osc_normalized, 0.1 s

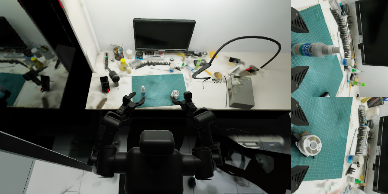R 539 -209 80, 77 26 -59, 32 -95 0, 86. L 538 99 83, 80 -47 -37, -50 -86 0, 73. Camera -98 38 1277, 46 1 -89, 2 -100 0

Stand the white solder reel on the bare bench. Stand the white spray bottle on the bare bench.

[0.063, 0.023, -0.049, 0.000, 0.000, 0.000, -0.60, 0.062, -0.038, -0.032, 0.000, 0.000, 0.000, -0.33]
